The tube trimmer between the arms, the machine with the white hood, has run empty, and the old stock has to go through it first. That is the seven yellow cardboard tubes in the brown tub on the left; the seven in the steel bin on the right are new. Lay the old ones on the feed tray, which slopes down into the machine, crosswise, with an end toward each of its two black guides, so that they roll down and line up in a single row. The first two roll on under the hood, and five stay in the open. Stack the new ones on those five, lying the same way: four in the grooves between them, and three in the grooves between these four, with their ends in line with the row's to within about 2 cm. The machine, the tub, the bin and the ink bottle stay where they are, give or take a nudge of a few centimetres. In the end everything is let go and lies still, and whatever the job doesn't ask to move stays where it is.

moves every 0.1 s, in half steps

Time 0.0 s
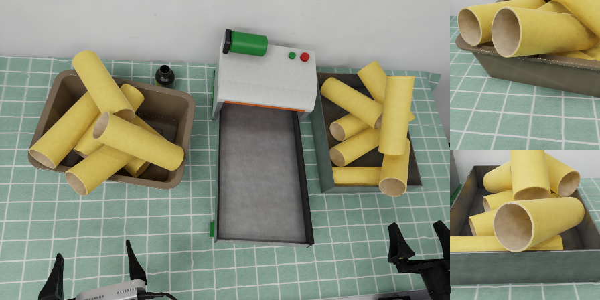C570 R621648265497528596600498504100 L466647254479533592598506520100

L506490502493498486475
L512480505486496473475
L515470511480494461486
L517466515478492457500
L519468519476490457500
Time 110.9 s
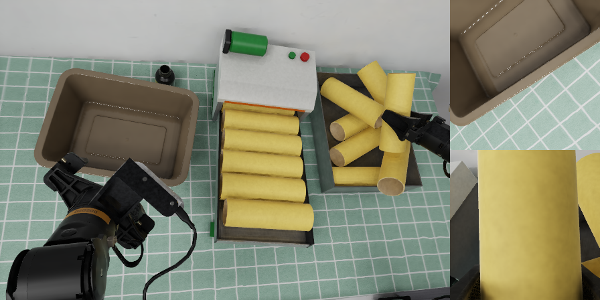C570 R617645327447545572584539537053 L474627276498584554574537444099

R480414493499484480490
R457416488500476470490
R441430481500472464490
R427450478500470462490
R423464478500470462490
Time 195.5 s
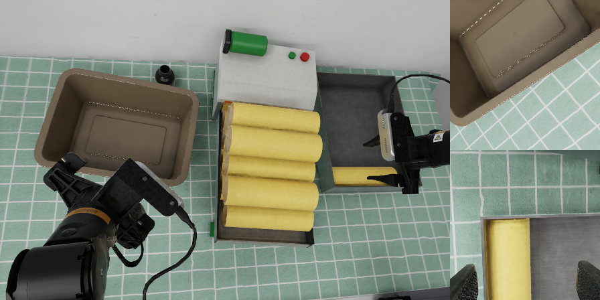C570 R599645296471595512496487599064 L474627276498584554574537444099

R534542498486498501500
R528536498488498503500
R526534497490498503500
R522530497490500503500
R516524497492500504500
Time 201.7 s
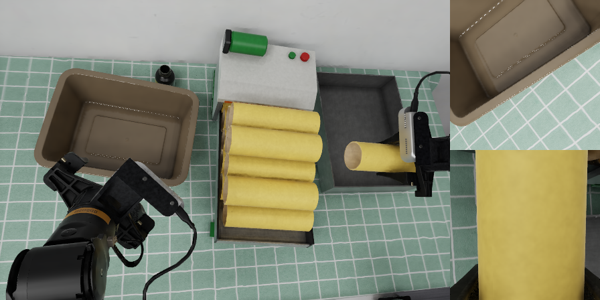C570 R597635295464591521499477597053 L474627276498584554574537444100

R417372481529504522490
R413376479525504521490
R405382477519506521490
R401390474515506521490
R409408477511506517490
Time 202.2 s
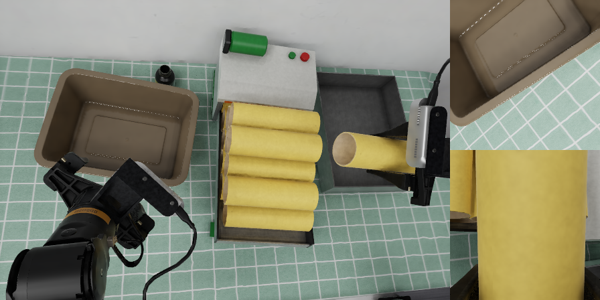C570 R578614290454583531503466594053 L474627276498584554574537444100

R419424479509506513490
R427434482507506510490
R425448486506506508490
R421462487504508506490
R418472489502508504490
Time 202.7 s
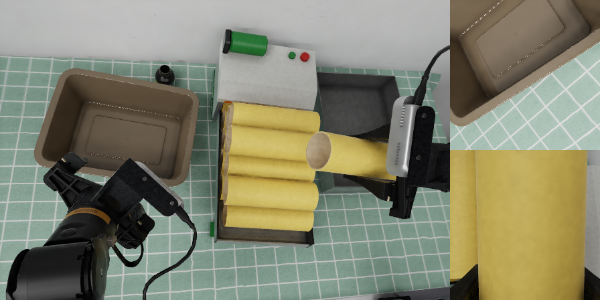C570 R561605284452581534507465593053 L474627276498584554574537444100

R418490493500508500490
R420504495498506498490
R434510498498506498490
R446530501498506494490
R456542505499506490490
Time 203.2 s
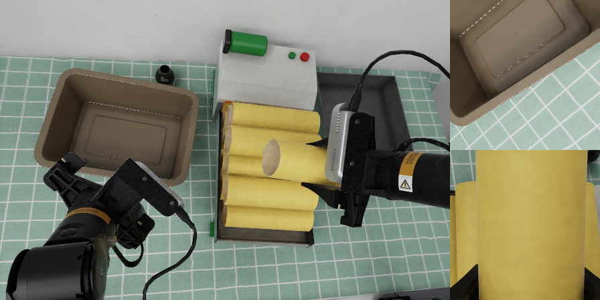C570 R547611282458585532508468594053 L474627276498584554574537444100

R461546508499506488490
R471542512499504490490
R481534513498502494490
R489524511500502496490
R491518512500502498490
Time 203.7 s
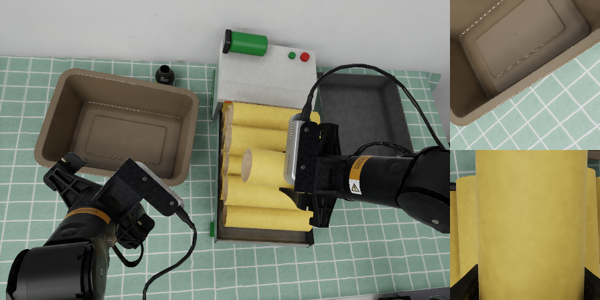C570 R543621282467589530507471595053 L474627276498584554574537444100

R493516510500502498490
R493514510
R493512510500500498490
R493510510
R491510510502500500490
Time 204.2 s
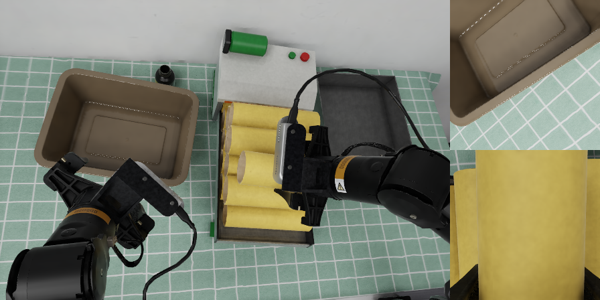C570 R542626283470591528506473596053 L474627276498584554574537444100

R493506510
R494502508
R496496508
R494492508
R493492510
R493492510
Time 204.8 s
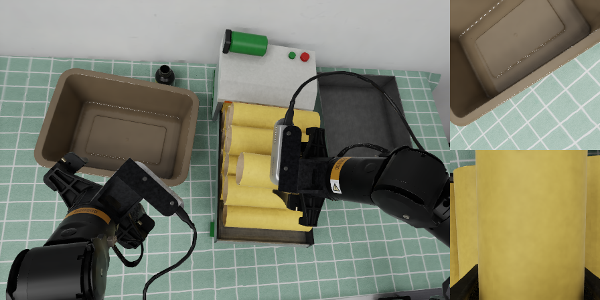C570 R542627283471592528506473596053 L474627276498584554574537444100

R493490510
R496492508
R498494506
R500494504
R500496500
